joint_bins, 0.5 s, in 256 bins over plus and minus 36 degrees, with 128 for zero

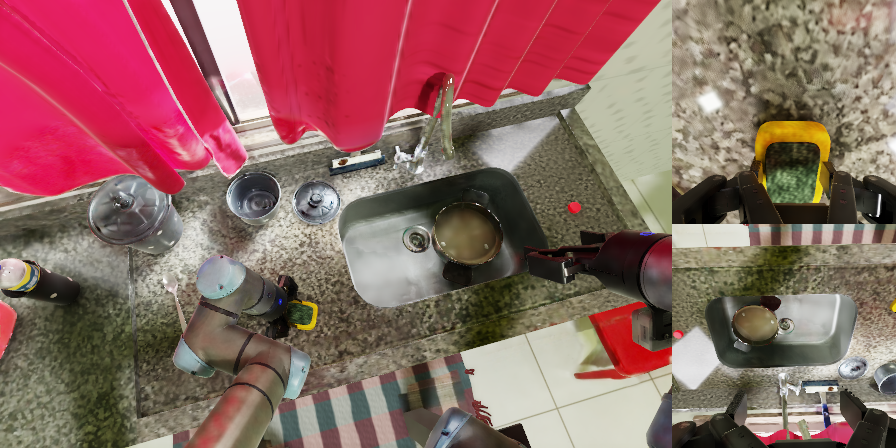R joints 45 -127 112 -96 -71 -40, 373 -368 408, 48 -1 -88, 1 100 0, 88. L joints 55 -70 121 -145 -110 79, 438 47 15, -14 -31 -94, 91 -41 0, 55. Camera 289 -16 919, 36 -9 -93, -25 -97 0

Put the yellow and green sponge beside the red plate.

128 128 128 128 128 128 255 129 111 122 150 128 126 44
